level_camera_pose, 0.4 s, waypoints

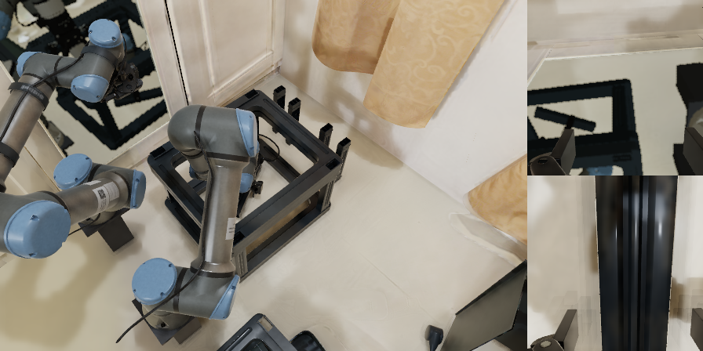R -80 1477 887, -9 100 -2, 94 8 -34, 80. L -453 946 926, -22 94 26, -76 0 -65, 80. Camera 1494, 0 84 55, 100 0 0
R480869472491600498594508466080 L387737482478594526424500435080

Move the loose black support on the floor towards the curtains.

R480868472491600498594508466038
